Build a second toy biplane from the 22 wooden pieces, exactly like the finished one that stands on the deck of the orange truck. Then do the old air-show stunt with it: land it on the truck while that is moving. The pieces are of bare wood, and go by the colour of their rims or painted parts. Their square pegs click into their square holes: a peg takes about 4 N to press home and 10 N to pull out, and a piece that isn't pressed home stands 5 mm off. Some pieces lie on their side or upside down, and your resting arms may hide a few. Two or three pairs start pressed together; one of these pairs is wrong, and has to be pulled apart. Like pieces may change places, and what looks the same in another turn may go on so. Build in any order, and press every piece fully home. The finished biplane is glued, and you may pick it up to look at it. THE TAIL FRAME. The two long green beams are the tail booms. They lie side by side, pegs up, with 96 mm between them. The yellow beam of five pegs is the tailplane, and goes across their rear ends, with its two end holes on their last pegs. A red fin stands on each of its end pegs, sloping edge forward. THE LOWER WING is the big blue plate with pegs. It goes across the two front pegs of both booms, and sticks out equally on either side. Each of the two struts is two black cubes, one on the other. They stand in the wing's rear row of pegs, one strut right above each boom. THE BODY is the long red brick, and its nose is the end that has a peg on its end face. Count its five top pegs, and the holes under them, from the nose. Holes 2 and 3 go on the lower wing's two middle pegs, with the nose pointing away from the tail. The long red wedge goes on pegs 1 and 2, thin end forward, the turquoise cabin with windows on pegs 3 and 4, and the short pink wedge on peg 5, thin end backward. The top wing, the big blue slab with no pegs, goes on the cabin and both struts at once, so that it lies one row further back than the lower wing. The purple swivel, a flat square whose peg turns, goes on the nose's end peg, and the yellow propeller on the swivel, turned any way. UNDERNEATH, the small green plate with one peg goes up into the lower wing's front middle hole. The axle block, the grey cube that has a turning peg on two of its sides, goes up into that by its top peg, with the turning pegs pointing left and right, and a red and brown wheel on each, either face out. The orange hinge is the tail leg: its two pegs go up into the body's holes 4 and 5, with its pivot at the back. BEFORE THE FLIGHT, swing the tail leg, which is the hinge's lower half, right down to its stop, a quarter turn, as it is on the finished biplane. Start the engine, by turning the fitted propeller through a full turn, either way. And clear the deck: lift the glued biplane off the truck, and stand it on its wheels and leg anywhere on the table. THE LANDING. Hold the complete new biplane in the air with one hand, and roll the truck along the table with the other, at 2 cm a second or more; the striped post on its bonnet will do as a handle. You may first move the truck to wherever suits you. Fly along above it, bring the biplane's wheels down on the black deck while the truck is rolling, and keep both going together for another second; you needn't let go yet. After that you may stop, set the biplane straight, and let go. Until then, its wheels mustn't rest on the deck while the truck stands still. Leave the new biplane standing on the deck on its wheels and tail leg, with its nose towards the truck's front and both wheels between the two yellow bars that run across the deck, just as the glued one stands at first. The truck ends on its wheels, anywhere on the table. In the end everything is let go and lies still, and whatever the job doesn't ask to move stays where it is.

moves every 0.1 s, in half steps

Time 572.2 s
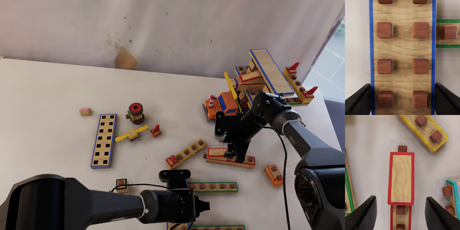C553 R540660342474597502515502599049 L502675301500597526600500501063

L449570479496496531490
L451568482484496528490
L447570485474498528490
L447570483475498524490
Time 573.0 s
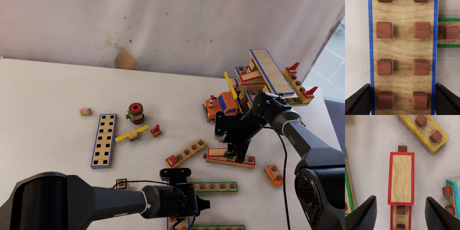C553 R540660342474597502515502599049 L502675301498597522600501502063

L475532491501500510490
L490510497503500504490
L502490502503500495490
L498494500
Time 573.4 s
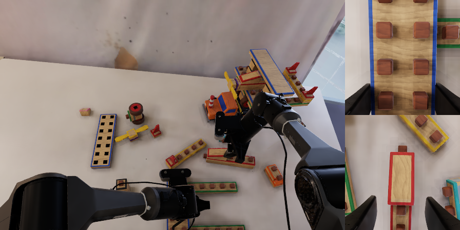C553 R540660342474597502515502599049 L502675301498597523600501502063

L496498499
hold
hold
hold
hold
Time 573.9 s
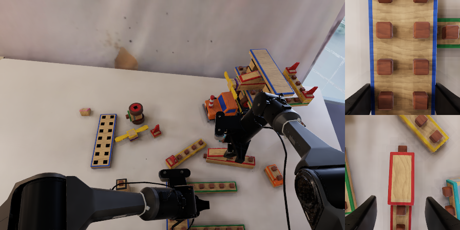C553 R540660342474597502515502599049 L502675301499597523600501503063

hold
hold
hold
hold
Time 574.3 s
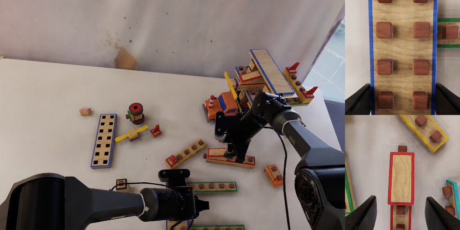C553 R540660342474597502515502599049 L501675301499597524600501502063

hold
hold
R496498503500506500500 L500500502500500500519
R491496505498514498500 L502500502498500500519
R485492510496526499500 L501484496498500500516
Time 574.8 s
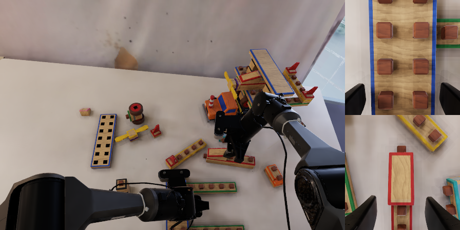C553 R540660342474597503520503598049 L501674301499597524600501502080

R484488514496534499500 L501470492
R480488517494540499500 L504448487
R480488519494544497500 L502436482
R478488519494546497500 L502454484
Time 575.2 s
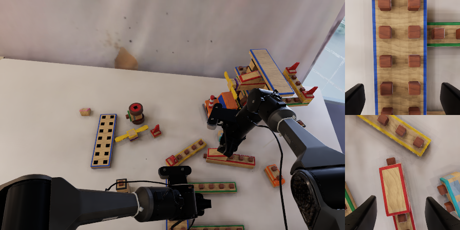C553 R537657345475597506541505591049 L502667300500597525600499501081

R478490517492546497500 L500476488
R478490515492546499500 L501494492
R478490513492548499500 L501498494
R478490513492548499500 L501498494
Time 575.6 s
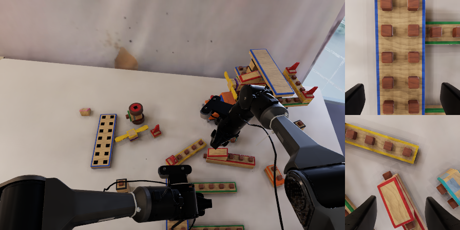C553 R533655347477597509561507579049 L502665300500597525600500501081

R478490513492548501500 L501500494
R480492513492548501500
R479492511492548501500
R479494509492548501500
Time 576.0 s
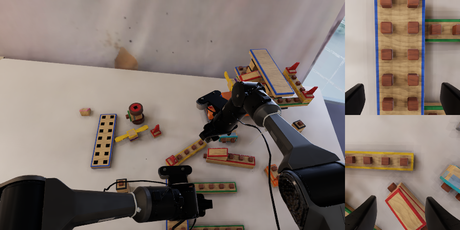C553 R529653350479597511582511557049 L502665299500597524600500502081

R477496509492548501500
R477498507492548501500
R479500507492548499500
R478502505492548499500
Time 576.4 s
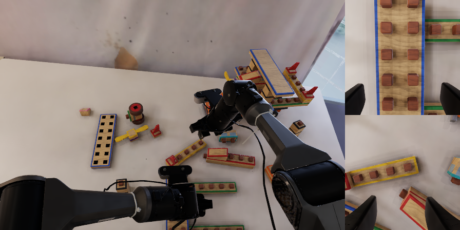C553 R525653351481597512593514535049 L502665299500597524600500502081

R478502503490546501500
R480504503490546501500
R480506501490548501500
R480508499490548499500
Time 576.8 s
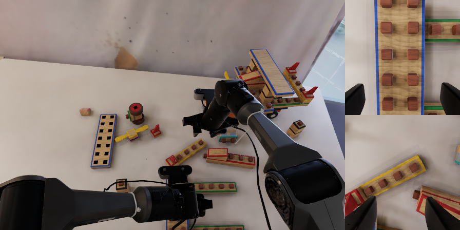C553 R521653351483598512599516506049 L502665299500597524600500502081

R480510499492548499500
R482512498492548499500
R483514496492546499500
R483514496490546499500
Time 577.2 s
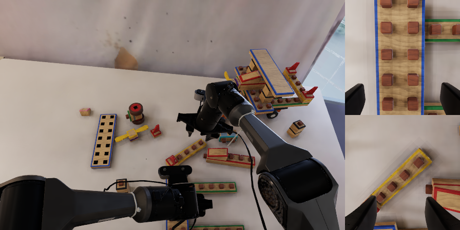C553 R518654351486598511597516482049 L502665299500597524600500502081

R483516496490548497500
R483516494490548497500
R483518492492548497500
R483518492492548497500
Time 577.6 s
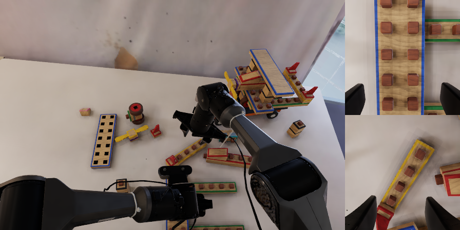C553 R514657350488599509589515456049 L502665299500597524600500502081

R483518492492548497500
R485518492494548497500
R485520492493546495500
R487522494493544495500
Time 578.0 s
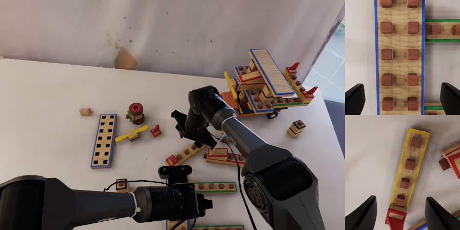C553 R511659348491599508574512434049 L502665299500597524600500502081

R487522496495540497500
R494516497497526496500
R498516498499516496500
R500516500499508496500
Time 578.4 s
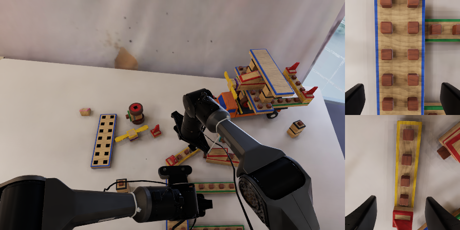C553 R509662347494600507561509421049 L502665299500597524600500502081

R500522500
R502526500
R502526500499504496500
R502524500
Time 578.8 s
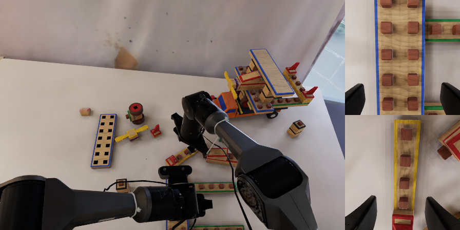C553 R509665347494600506559508420049 L502665299500597524600500502081

R502518500
R502512500
R502510500
R502508500
